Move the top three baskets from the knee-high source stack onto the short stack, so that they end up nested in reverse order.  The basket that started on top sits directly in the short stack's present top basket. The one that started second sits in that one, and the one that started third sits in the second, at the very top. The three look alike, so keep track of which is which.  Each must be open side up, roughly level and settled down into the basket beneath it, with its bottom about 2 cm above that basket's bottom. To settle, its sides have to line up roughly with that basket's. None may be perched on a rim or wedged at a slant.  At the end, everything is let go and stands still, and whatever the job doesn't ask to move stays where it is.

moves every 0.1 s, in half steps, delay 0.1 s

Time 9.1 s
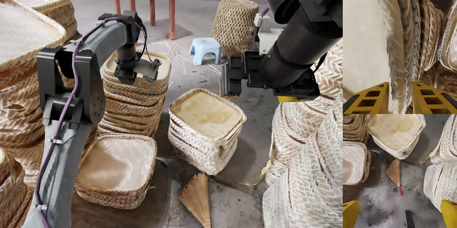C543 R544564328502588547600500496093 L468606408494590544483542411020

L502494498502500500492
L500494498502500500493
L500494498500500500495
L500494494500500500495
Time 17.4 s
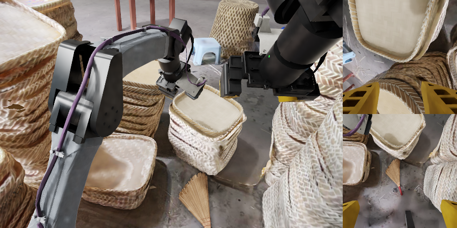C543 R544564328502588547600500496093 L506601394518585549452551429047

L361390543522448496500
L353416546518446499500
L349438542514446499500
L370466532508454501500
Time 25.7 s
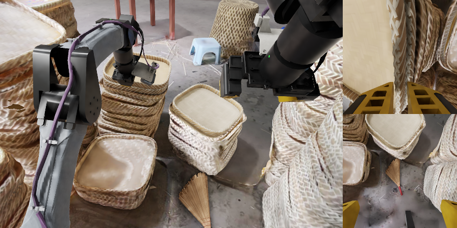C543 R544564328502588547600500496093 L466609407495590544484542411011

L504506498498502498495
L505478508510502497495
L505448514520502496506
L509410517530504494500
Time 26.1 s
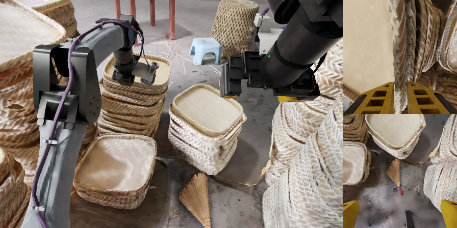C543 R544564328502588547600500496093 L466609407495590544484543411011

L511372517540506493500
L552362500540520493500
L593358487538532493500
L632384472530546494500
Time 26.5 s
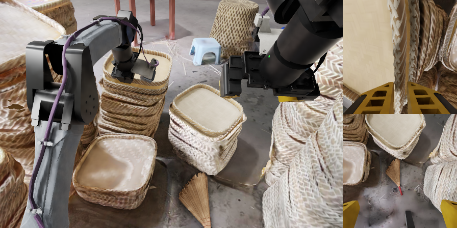C543 R544564328502588547600500496093 L467601406497587549483548414011

L669418461522556494500
L683448450516560497500
L674460446514560497500
L663462449516556495500
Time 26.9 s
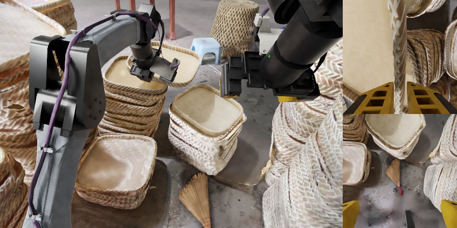C543 R544564328502588547600500496093 L493600398510587548461548421011

L657458452519552492500
L647470456519546492500
L641484459519542492500
L606504472514532495500
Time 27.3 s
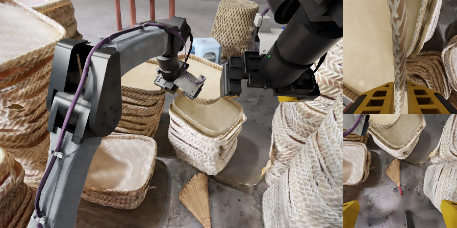C543 R544564328502588547600500496093 L513604389520588543444546431011

L573524482510522497500
L540536495506514500500
L524552498502510502500
L518554501500508502500
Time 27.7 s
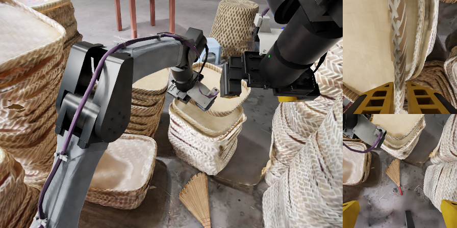C543 R544564328502588547600500496093 L520611385521589540439544434011

L516552499500506502500
L516530503504506500500
L519508507508506497500
L521494510510506495500
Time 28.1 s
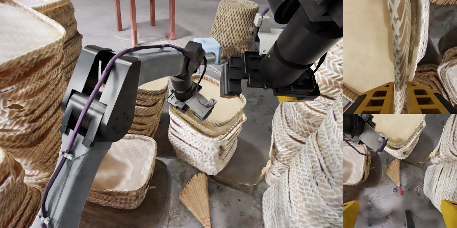C543 R544564328502588547600500496093 L519618383519591536438539432011

L521490510512506495500
L519492509510506495500
L519492507510506495500
L519492507510506497500
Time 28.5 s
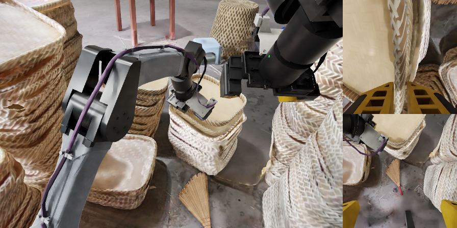C543 R544564328502588547600500496093 L519618384519591537438540433011

L518492505510506497500
L519492507510506497500
L519490507510506497500
L519490507510506497500
L519490507510506497500
L518490505510506497500
L519490507510506497500
L519490507510506497500
L518490505510506497500
L519490507510506497500
L518490505510506497500
L519490507510506497500
L518490505508506497500
L518490505508506497500
L519490507510506497500
L519490507510506497500
L518490505510506497500
L519490507510506497500
L519490507510506497500
L518490505510506497500
L519490507510506497500
L518490505508506497500
L518490505510506497500
L519490507510506497500
L519490507510506497500
L518490505508506497500
L519490507510506497500
L519490507510506497500
L519490507510506497500
L518490505510506497500
L518490505510506497500
L516490505508506497500
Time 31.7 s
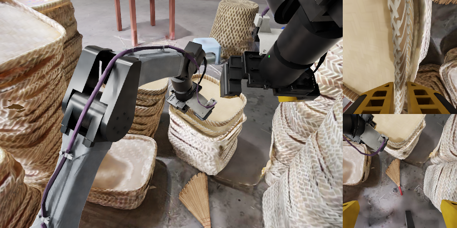C543 R544564328502588547600500496093 L519619384520591537438541433011

L516488503508506497500
L516488503508506497500
L516506503506506500500
L514522503504506502500
L514532503502506502500
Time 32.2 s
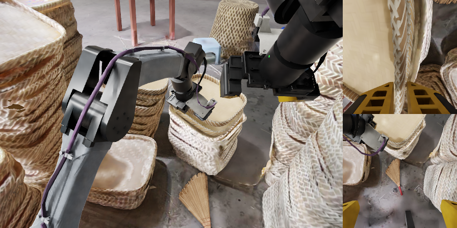C543 R544564328502588547600500496093 L520619384520590538438541433011

L514530501
L512530501500504502500
L512522501
L514520503504504502500
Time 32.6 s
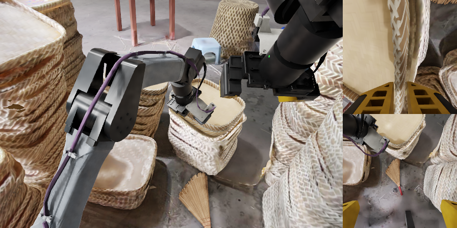C543 R544564328502588547600500496093 L519624384518592535437539432011

L514518503
L512520501502504502500
L512526499
L510526497
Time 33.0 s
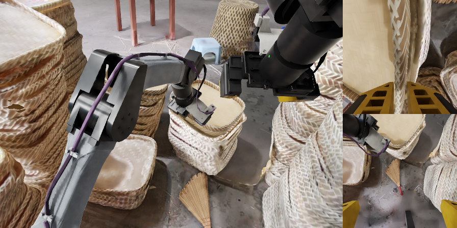C543 R544564328502588547600500496093 L520625385519591536437540433011

L508524495500504504536
L506522494498504504536
L505522492498504504521
L505520492
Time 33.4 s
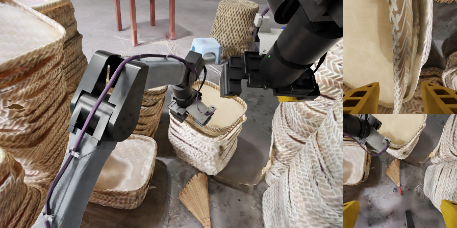C543 R544564328502588547600500496093 L520626385519591536437540433046

L505516492
L505514492
L505516492
L505516492
L505516492
L505516492
L505516492
L505514492
L506512494
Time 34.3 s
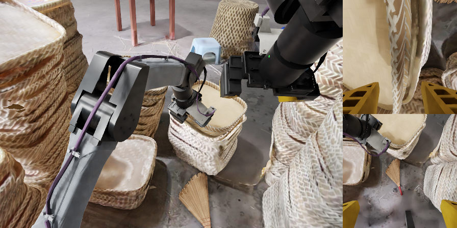C543 R544564328502588547600500496093 L521628385519591536437539433047

L504506496
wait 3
L500470500504500500500
L500438500506500498500
L494394502511498493500
L487352507517496489500
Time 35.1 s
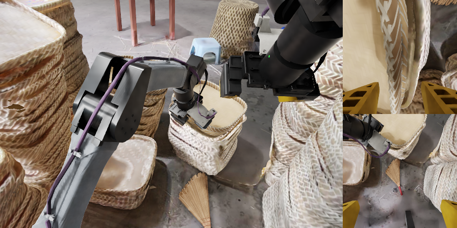C543 R544564328502588547600500496093 L521628384519592535436539434047

L450320526521484486500
L415302545527470484500
L380310558527458484500
L354334560523448486500
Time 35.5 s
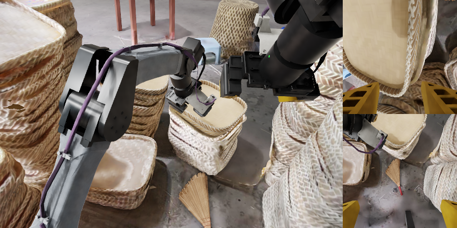C543 R544564328502588547600500496093 L515609389521587544443548433047

L346366558519446488500
L346388552517446491500
L345408546515446491500
L345418544515444491500
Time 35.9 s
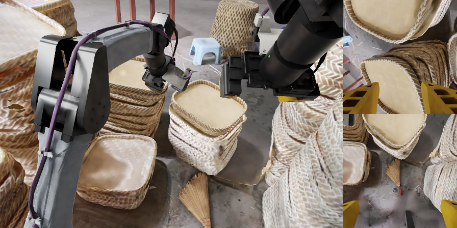C543 R544564328502588547600500496093 L492601399510584553462552424047

L361436539511452493500
L378452536510460495500
L410478527502472496500
L431510519494480498500
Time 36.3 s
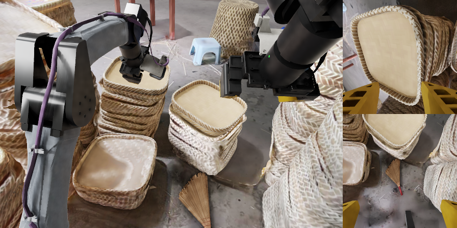C543 R544564328502588547600500496093 L473596405501582557478556420047

L449532512488486499500
L458538505486488499500
L468516501490490499500
L476492502498492498500
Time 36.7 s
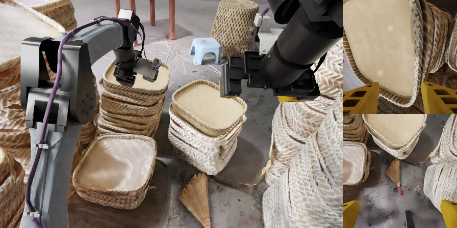C543 R544564328502588547600500496093 L469605407498586551480549415047

L480476502502492498500
L482474501502494498500
L482474501504494498500
L480474502504494498500
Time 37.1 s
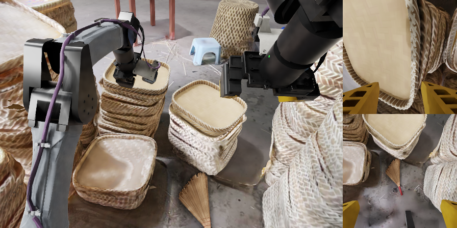C543 R544564328502588547600500496093 L468605407498586550480549415047

L480476502502494498500
L482476501502494496500
L482476501502494496500
L480478502502492498500
L480478502502492498500
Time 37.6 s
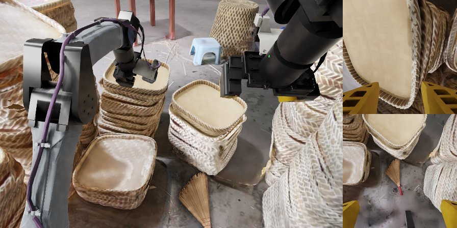C543 R544564328502588547600500496093 L468604407498586550480549415047

L480478502502492498500
L482478501502494498500
L482478501502494498500
L482478501502494498500
L480478502502494498500
L482502501498492498500
L486522501494492498500
L490538499490492499500
L490534499492492499500
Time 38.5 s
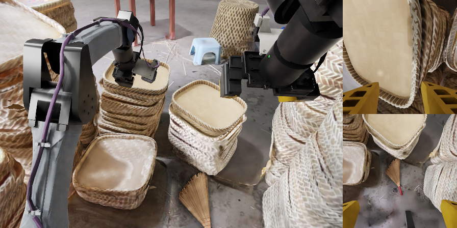C543 R544564328502588547600500496093 L468607407497587549481547414047

L490526499492492501500
L490516499494492500500
L490516499494492500500
L492516499494492500500
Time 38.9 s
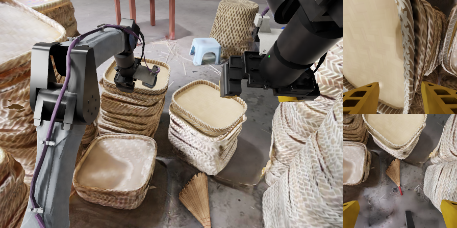C543 R544564328502588547600500496093 L468612407497589545481544412047

L492514499496492500500
L492510499496492500500
L492508499496492500500
L494510498496494500500
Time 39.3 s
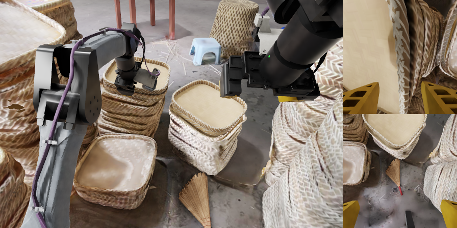C543 R544564328502588547600500496093 L467615407496590543482542411047

L494506498498494500500
L494500498498494500500
L494496498500494500500
L494496498500494500500
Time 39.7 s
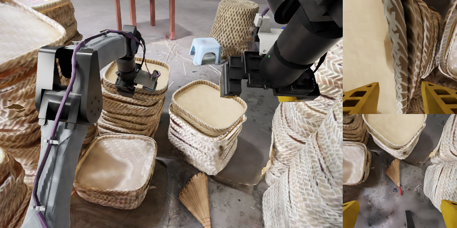C543 R544564328502588547600500496093 L467616407496590542483541411047

L494496498500494500500
L494496498500494500500
L494496498
L494496498
L494496498
L496496498
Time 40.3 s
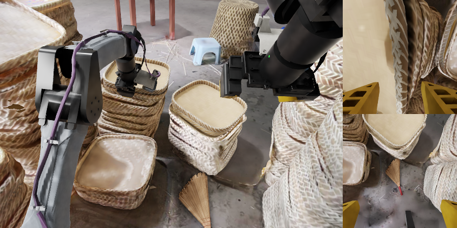C543 R544564328502588547600500496093 L467616407496590543484541410047

L496496498
L496496498
L496496498
L496496496498498502495
L496496496498498502495
L496496496498498500492
L498496496500498500492
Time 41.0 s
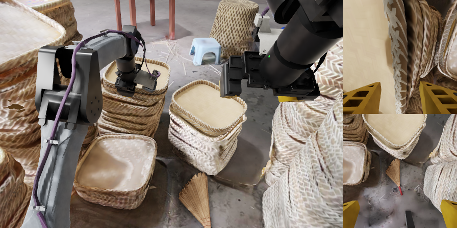C543 R544564328502588547600500496093 L467616407495591542484541410040

L498494498500498500492
L498494498500498500492
L498494498500500500492
L498496498500500500492
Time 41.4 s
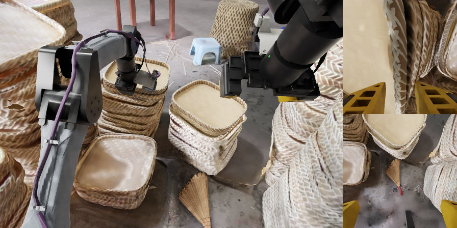C543 R544564328502588547600500496093 L467616407495591542484541410028

L498494498500500500492
L498496498500500500492
L498494498500500500492
L498494498500500500492
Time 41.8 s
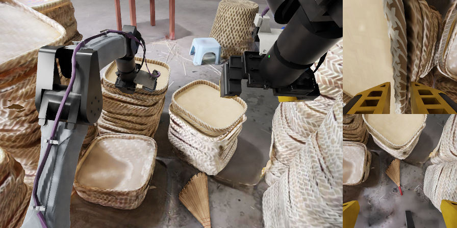C543 R544564328502588547600500496093 L467616407495591542484541410017

L498494498500500500493
L498496498500500500495
L498496498500500500495
L498496498500500500506
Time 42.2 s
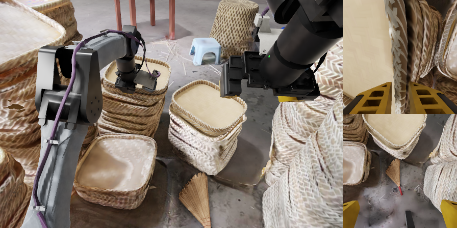C543 R544564328502588547600500496093 L467616407495591542484541410016

L498494498
L498464506510500499500
L501434514520500498500
L505394516530502498500
L509356517540506495500
L554350502536520495500
L597358486532534494500
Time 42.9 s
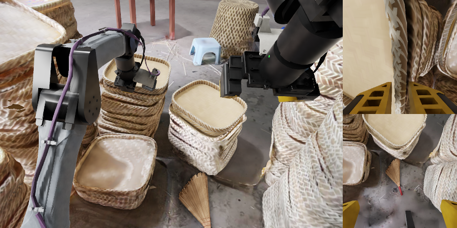C543 R544564328502588547600500496093 L467610406495589546484545412016

L642396469522546494500
L671436453512556495500
L676462442506560496500
L668470437504560494500
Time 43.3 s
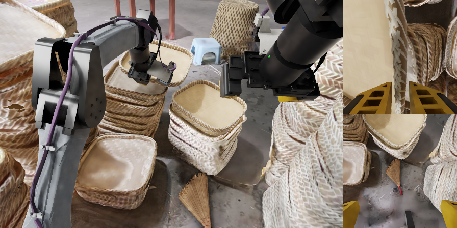C543 R544564328502588547600500496093 L489603401506587549465548419016

L654472440506554494500
L646476442505550492500
L626488446503542492500
L611498451502536494500
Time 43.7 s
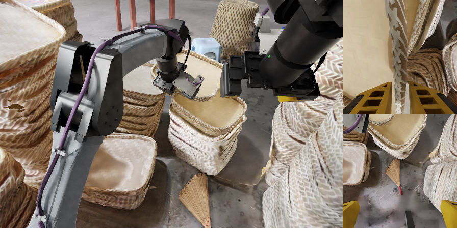C543 R544564328502588547600500496093 L511606391517588544447546429016

L581516462500528496500
L562530471498522496500
L540546479494516498500
L529550488494512498500
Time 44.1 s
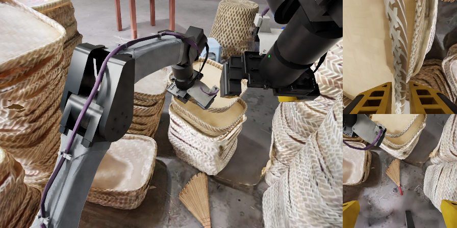C543 R544564328502588547600500496093 L519610385519590539439542432016

L526534496498510496500
L526516500500510494500
L528500502504510494500
L528492504505510492500
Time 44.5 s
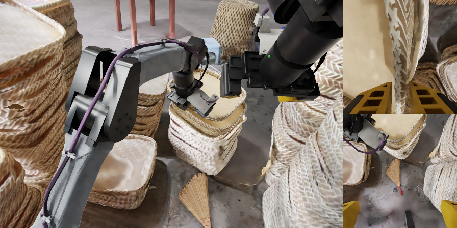C543 R544564328502588547600500496093 L519615384517592535438538431016

L528490504505510492500
L528490504505508492500
L528490504505508492500
L528490504505508492500
L528490504505508492500
L528490504505508492500
L526490504505508492500
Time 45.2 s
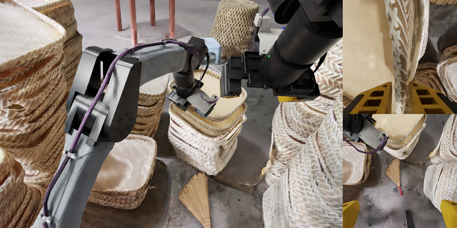C543 R544564328502588547600500496093 L520615383518592536438539432016

L518492505504506494500
L510494505504504496500
L504496504
L504496504
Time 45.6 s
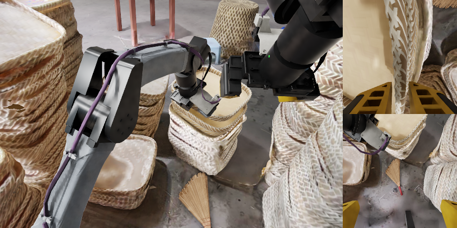C543 R544564328502588547600500496093 L522614384520591536437541434016

L502498502
hold
hold
hold
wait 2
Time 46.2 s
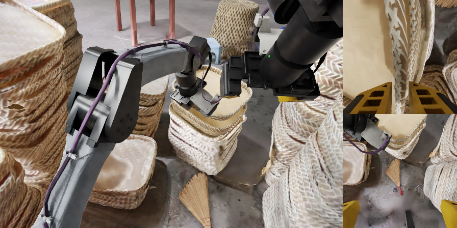C543 R544564328502588547600500496093 L523614384521590537437542434016

hold
hold
L500496500
L500494502
